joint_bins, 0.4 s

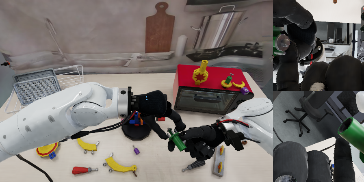R joints -82 -29 66 -106 48 42 65, 269 -115 299, -22 80 56, 18 -53 83, 40, tips -14 -130 195, -7 -184 193, -4 -127 90, 6 -125 86, 10 -127 69. L joints 36 -50 -20 -110 24 -24 -10, 302 -99 305, -50 -39 -77, 45 -88 15, 21, tips -21 142 189, -18 167 180, -11 134 94, -1 132 79, 10 126 67. Camera 95 -10 697, 69 2 -72, 0 -100 -3

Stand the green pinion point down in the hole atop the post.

128 128 128 128 128 128 128 0 139 118 124 137 141 121 128 128 128 128 128 128 128 128 128 128 128 128 128 128 128 128 0 128 128 128 128 128 128 128 128 128 128 128 128 128 128 128
